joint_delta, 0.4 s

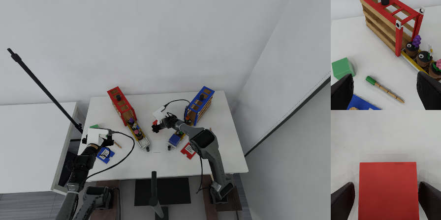R joints 35 121 -80 11 22 -15, 409 3 32, 39 33 -86, 64 -77 -1, 70. L joints -6 44 -33 0 28 0, 257 278 227, 82 -4 -57, -9 -99 -6, 70. Camera -150 -37 1032, 56 -1 -83, -4 -100 -2

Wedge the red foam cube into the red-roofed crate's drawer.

R499503494502489497501 L500500500500500500499
